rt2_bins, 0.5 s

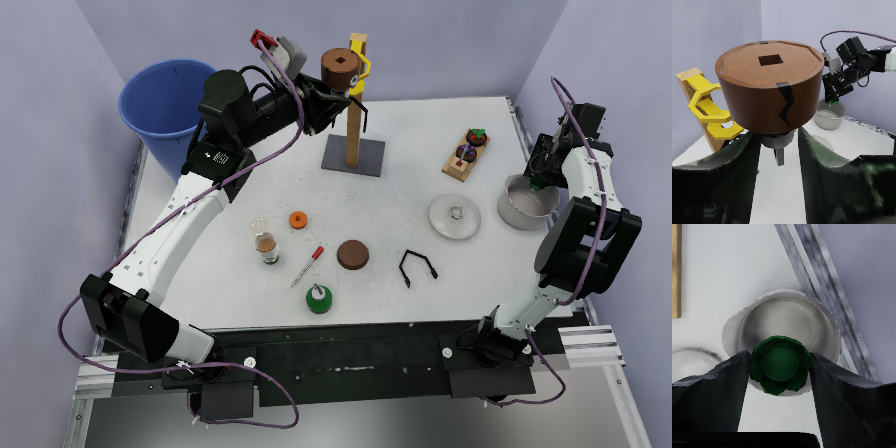R 378 -490 135, 49 -26 -83, -45 -89 2, 53. L 357 4 454, 49 -87 11, -87 -48 5, 31. Camera -158 35 957, 47 -2 -88, -5 -100 0

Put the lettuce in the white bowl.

0 129 123 101 128 128 126 221 150 170 134 133 136 166 255
